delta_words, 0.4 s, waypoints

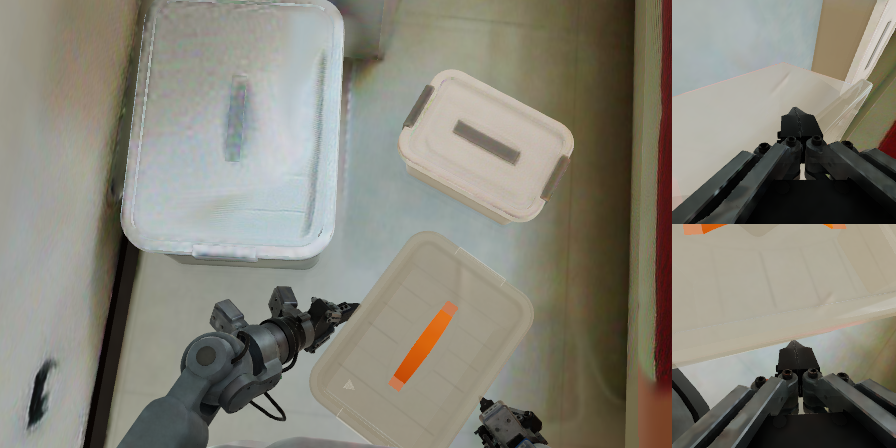R 229 1235 30, -26 80 55, 75 -19 63, 0. L 34 1237 177, 66 65 37, 34 -70 63, 0. Camera 1425, 0 97 25, 100 0 0

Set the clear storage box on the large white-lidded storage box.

R left 3 up 36 away 18 tipaway 2 ccw 1 tipleft 1 L right 16 up 35 away 2 tipright 2
